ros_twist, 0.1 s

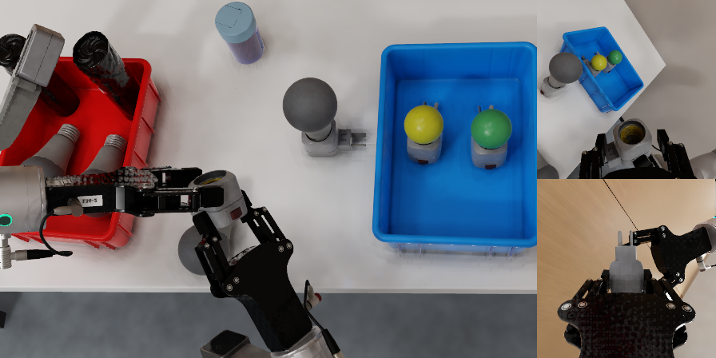R 511 -21 209, 78 42 47, -63 58 52, 38. L 530 -4 235, 21 -84 -50, -53 -53 67, 61. Camera 290 -214 870, 35 21 -91, 4 -98 -21

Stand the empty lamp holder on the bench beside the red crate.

right_twist: {linear: {x: -0.001, y: 0.006, z: 0.002}, angular: {x: 0.00, y: 0.00, z: 0.00}}
right_gripper: {position: 0.000}
left_twist: {linear: {x: 0.000, y: -0.022, z: -0.015}, angular: {x: 0.00, y: 0.00, z: 0.00}}
left_gripper: {position: 0.060}
